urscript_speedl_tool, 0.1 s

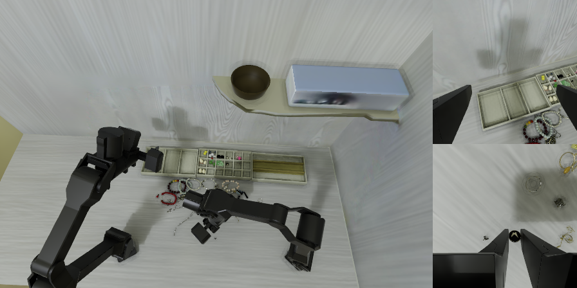R 20 934 192, 3 100 -1, 72 -1 70, 10. L -215 691 381, 26 62 74, 94 1 -34, 86. Camera 986, 2 87 49, 100 -2 0

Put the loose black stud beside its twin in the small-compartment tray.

speedl(in_tool([0.009, 0.010, -0.003, 0.00, 0.00, -0.05]), a=5) # right
rq_move(240) # right
speedl(in_tool([0.000, 0.000, 0.000, 0.00, 0.00, 0.00]), a=5) # left
rq_move(0) # left
